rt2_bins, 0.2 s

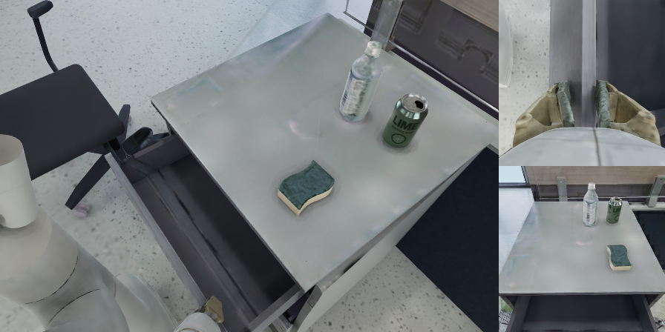R 209 -205 -143, 45 47 -76, 86 -1 51, 29. Camera 170 -408 669, 34 45 -83, 80 -61 0

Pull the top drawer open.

0 123 128 128 128 130 128 255
